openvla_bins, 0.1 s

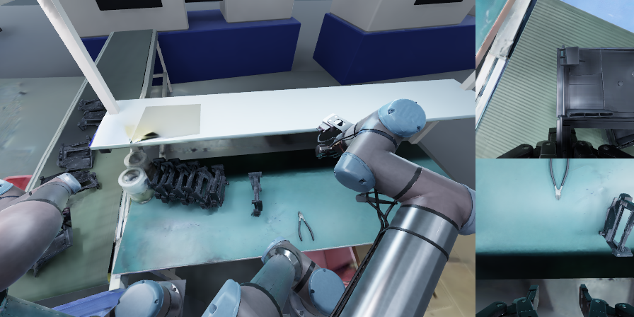R 313 -14 668, -2 21 98, -100 6 -3, 50. L -751 293 836, 5 63 78, -81 48 -34, 15. Camera 926, 0 -64 -77

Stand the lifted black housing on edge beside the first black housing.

116 130 125 133 117 115 147 136 118 111 131 137 133 0
